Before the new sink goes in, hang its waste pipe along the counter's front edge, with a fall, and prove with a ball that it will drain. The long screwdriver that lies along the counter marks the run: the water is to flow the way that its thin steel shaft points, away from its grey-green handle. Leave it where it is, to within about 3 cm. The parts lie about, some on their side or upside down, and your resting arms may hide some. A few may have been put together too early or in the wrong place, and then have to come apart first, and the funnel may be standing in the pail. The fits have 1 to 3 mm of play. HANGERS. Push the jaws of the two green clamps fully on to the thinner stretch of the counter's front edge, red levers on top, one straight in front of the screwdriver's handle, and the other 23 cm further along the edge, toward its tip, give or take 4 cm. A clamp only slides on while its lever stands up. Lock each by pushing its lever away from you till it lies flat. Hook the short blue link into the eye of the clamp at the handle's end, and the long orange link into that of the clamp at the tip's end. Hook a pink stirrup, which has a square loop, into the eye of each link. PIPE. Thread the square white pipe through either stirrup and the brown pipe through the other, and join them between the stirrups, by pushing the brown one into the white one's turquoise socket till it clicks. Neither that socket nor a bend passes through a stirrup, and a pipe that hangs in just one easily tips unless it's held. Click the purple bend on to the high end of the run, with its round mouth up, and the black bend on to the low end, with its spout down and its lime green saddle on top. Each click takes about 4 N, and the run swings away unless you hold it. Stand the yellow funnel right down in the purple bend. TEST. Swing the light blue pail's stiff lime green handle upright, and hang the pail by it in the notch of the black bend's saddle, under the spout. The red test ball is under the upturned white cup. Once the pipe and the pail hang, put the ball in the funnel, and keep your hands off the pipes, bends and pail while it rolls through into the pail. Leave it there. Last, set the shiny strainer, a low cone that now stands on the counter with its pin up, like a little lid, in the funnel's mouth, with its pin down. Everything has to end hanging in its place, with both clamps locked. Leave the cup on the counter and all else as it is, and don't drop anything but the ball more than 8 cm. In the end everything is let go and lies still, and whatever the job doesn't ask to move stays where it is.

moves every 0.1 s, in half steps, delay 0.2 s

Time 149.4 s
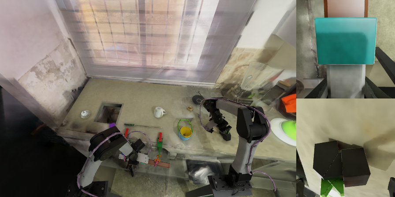C551 R626705349547583471487540591085 L478756315516599505484507402030

R527436508551590491493
R525442506549592490491
R525446506545592488495
R524450504543594488493
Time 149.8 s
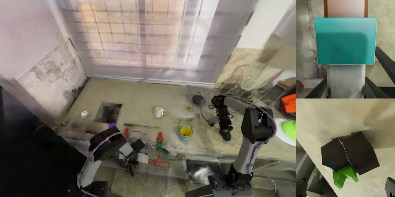C551 R629700349531589468533521592077 L478756315516599505484507402030

R524452504541596488495
R520454504539598488493
R518458504537598489495
R514466505533592489494
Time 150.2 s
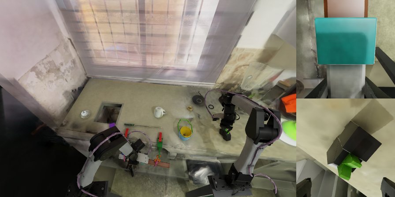C551 R632698348520592467568512573069 L478756315516599505484507402030

R512472503529584489500
R510486501525564490500
R510500499521548490500
R511498505519530488500
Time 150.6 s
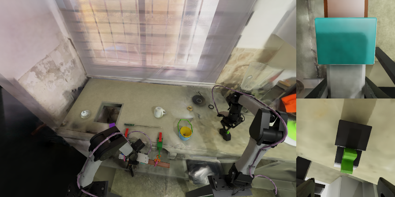C551 R633697347505595469594506533063 L478756315516599505484507402030

R516490517521516488500
R518482522521508486500
R520480520519506486500
R522478516517504486500
